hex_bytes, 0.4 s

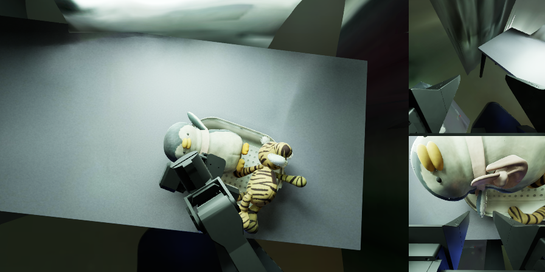R 2 737 -22, -18 96 21, 90 24 -35, 43. L -413 573 -404, -52 64 57, 74 0 68, 86. Camera 852, 4 99 13, 100 -4 0

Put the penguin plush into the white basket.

6C99A65228008008007FF800800800800800800008
